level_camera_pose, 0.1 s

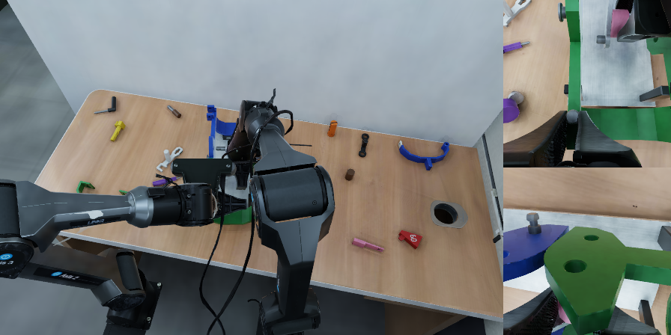R -31 729 511, -20 96 19, 2 19 -98, 29. L -87 714 401, 0 87 49, 100 0 1, 11. Camera 807, 1 82 57, 100 -1 0
R492682378480596519502519402029 L478678350500587549600500501011

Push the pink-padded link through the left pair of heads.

R492683378480596519502520402000 L478678350500587549600500501000
